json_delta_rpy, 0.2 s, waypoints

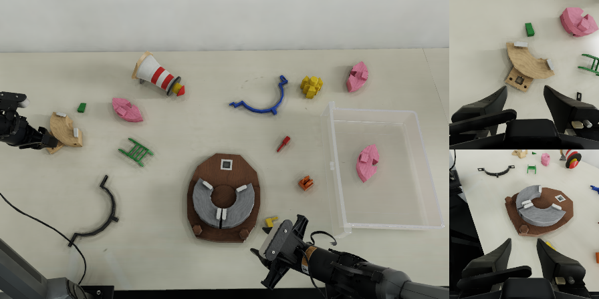R 134 -96 66, 38 59 -71, 84 -54 0, 47. L 400 459 57, 21 -25 -94, -29 -94 19, 68. Camera 9 -10 834, 42 -1 -91, -1 -100 0

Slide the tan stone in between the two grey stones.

{"right": {"position": {"x": -0.1, "y": -0.5, "z": 0.4}, "rotation": {"roll": -0.1, "pitch": 0.1, "yaw": -0.4}, "grip": 0.47}, "left": {"position": {"x": 3.0, "y": -7.9, "z": 4.2}, "rotation": {"roll": 1.9, "pitch": 5.0, "yaw": 11.5}}}
